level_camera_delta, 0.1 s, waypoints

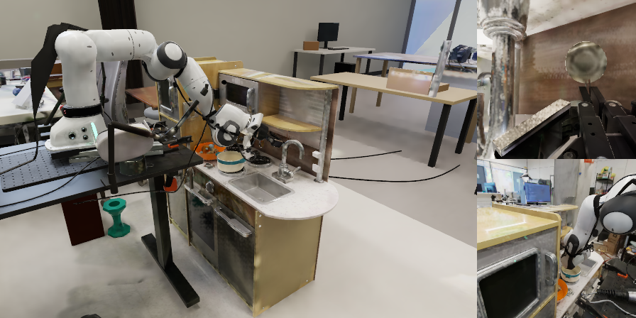R 217 521 1360, 86 51 5, -6 1 100, 8. Camera 718, 0 40 92, 100 0 0

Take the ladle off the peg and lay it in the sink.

R503499495500500498492
